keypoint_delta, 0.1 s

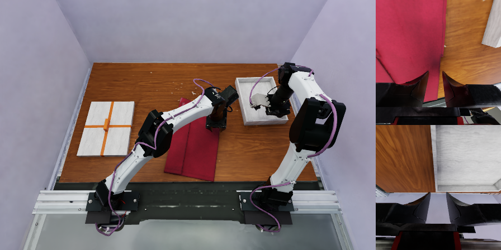R 421 746 493, 0 100 2, -7 -2 100, 44. L 147 806 435, 20 96 22, 97 -17 -15, 37. Camera 844, 1 87 49, 100 -2 0

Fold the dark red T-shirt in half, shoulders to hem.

R502522494500497497502501488 L504510496494502502503499501
